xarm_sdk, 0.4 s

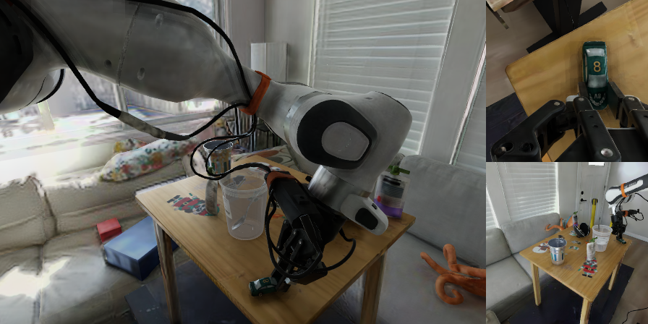R 438 -225 24, -39 25 -89, 54 84 0, 26. Camera 132 -453 413, 64 67 -39, 72 -70 -2
arm.set_servo_cartesian([438.3, -225.4, 24.0, -179.9, -27.4, 147.1])
arm.set_gripper_position(249)

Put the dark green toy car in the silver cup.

arm.set_servo_cartesian([449.0, -204.9, 134.0, -179.9, -21.1, 159.5])
arm.set_gripper_position(0)
